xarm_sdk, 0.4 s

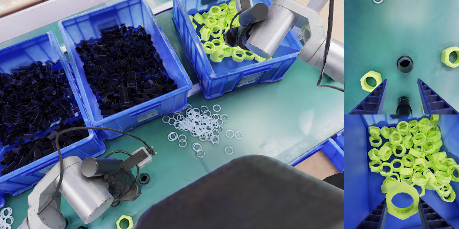R 517 -451 203, 58 -25 -78, -32 -94 6, 47. L 282 54 107, 6 -34 -94, -98 -17 1, 51. Camera 139 4 862, 33 -18 -92, -48 -88 0
right.set_servo_cartesian([517.4, -450.5, 203.3, 175.6, -38.6, -16.2])
right.set_gripper_position(390)
left.set_servo_cartesian([282.2, 53.8, 107.3, 179.7, -20.1, -79.9])
left.set_gripper_position(418)

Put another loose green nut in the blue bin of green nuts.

right.set_servo_cartesian([571.1, -509.6, 119.8, 179.5, -40.8, -31.9])
right.set_gripper_position(22)
left.set_servo_cartesian([282.2, 53.8, 107.3, 179.7, -20.2, -79.9])
left.set_gripper_position(410)
